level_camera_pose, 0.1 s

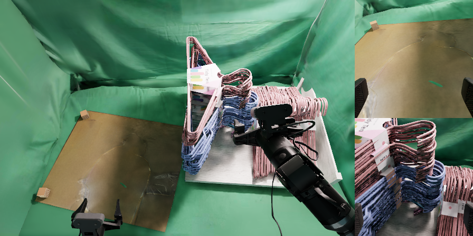R 170 539 326, -9 53 84, 99 0 11, 100. L -314 779 176, -6 31 95, 98 18 0, 100. Camera 910, -7 84 54, 100 8 0
R543635331491553584599500511100 L421695294494531595598518500100

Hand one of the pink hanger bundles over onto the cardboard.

R537632336492553585599499510100
